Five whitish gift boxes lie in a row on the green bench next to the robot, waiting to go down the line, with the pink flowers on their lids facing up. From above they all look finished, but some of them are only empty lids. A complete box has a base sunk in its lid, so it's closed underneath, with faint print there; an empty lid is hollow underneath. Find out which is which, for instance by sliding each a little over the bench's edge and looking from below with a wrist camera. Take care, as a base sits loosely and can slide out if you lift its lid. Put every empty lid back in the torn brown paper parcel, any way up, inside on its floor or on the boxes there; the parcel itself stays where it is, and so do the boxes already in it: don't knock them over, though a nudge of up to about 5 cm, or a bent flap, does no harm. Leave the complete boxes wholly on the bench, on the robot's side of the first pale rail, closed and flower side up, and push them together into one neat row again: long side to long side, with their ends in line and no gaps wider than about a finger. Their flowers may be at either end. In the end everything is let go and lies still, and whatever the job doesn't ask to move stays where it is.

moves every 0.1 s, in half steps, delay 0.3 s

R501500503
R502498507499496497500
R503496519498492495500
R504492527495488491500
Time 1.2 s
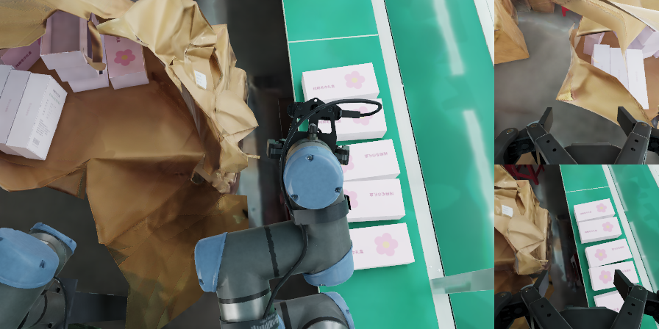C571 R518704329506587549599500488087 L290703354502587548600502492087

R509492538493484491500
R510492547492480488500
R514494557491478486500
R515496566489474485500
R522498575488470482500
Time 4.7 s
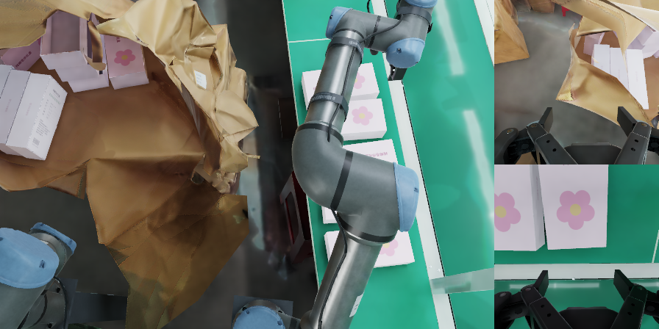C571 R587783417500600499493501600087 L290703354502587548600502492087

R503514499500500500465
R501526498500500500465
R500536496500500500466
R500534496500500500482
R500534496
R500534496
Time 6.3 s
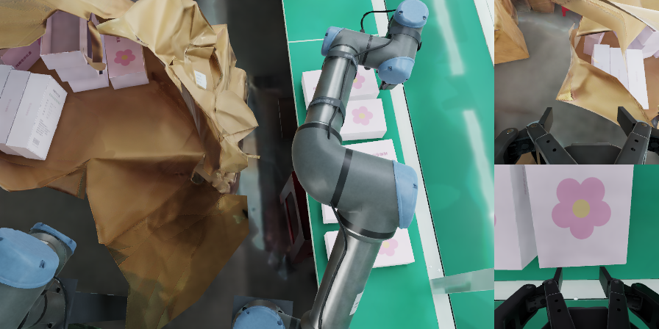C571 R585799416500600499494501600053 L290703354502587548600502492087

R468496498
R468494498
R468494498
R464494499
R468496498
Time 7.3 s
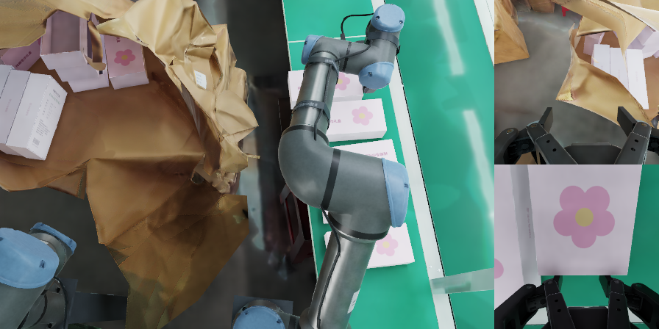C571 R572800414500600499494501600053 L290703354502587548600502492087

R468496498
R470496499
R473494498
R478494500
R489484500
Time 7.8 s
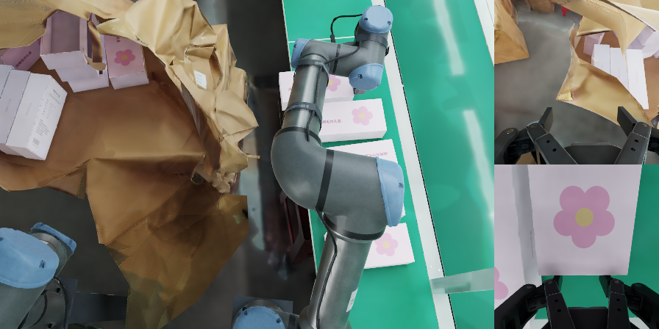C571 R565800414500600499494501600053 L290703354502587548600502492087

R499472502
R506462502
R507460503
R508462501
R506462500
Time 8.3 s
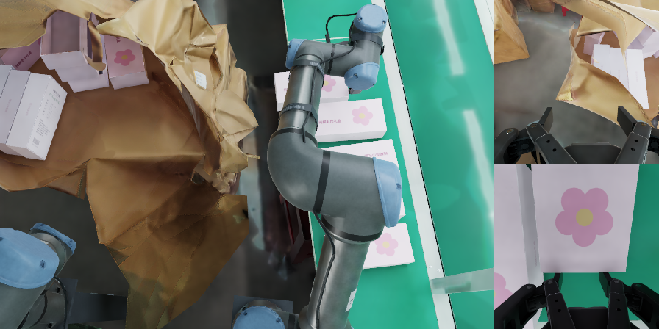C571 R562798413500600499493501600053 L290703354502587548600502492087

R506470502
R504482501
R501492503
R499494502
R499494502
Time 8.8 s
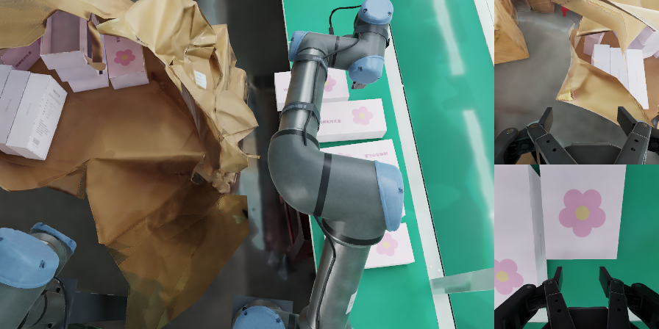C571 R563791413500600499493501600053 L290703354502587548600502492087

R500496500
hold
R536496469
R613498394
R672500319
R654500322
R577500402
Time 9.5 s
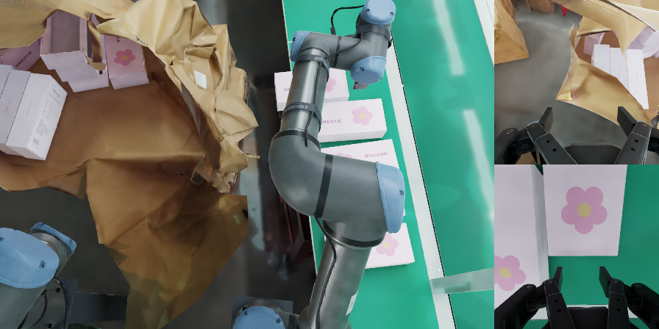C571 R567790410500600500493500600053 L290703354502587548600502492087

R521500474
hold
hold
hold
R502514501
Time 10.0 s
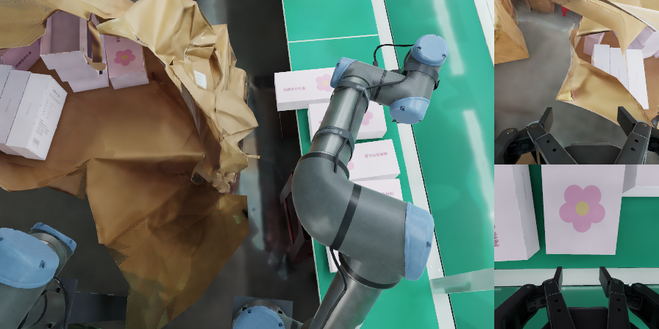C571 R589790385500600500494500600053 L290703354502587548600502492087

R502526501
R502536501
R501536498
R493532497
R484530496
R480528496
R475520499
R471510497
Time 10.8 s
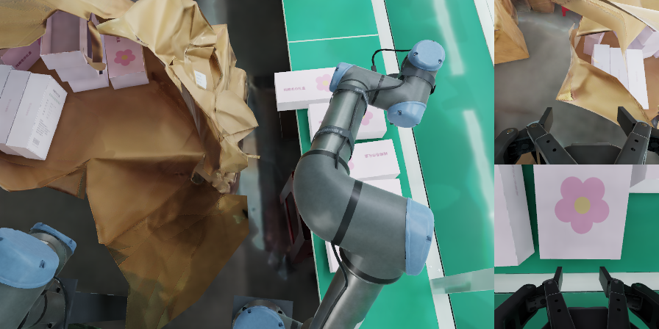C571 R589796386500600500493500600053 L290703354502587548600502492087

R467504498
R467498498
R467500498
R467498498
R467498498
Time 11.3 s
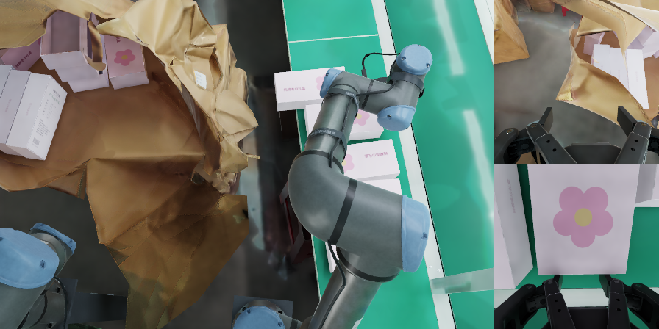C571 R583800385500600500493500600053 L290703354502587548600502492087

R466498499
R467500498
R467498498
R467498498
R466498499
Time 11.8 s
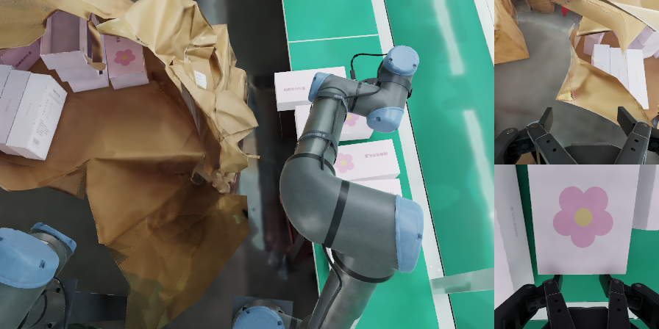C571 R576800385500600500493500600053 L290703354502587548600502492087

R467500498
R467500498
R468498498
R472498500
R477498498
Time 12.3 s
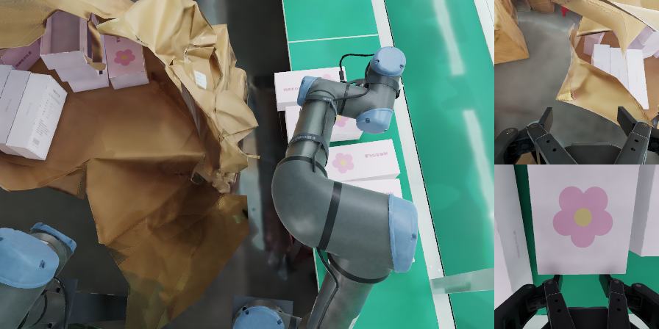C571 R568800385500600500493500600053 L290703354502587548600502492087

R490488498
R501476498
R506466500
R508466501
R508466501
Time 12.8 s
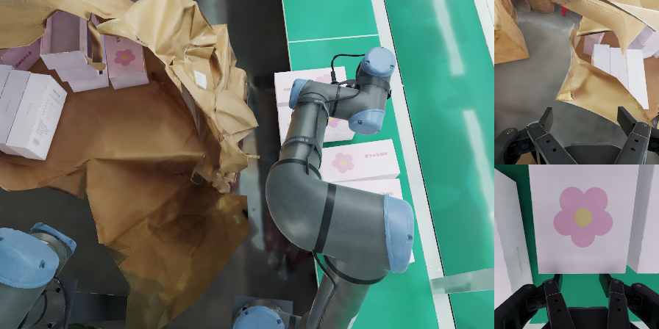C571 R563799384500600500493500600053 L290703354502587548600502492087

R509466499
R507474498
R504486500
R502496501
hold
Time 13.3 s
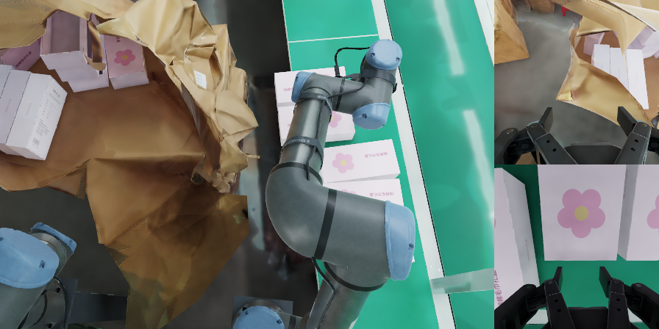C571 R565791384500600500493500600053 L290703354502587548600502492087

hold
R543498463
R627498380
R692500296
R636500345
R584500389
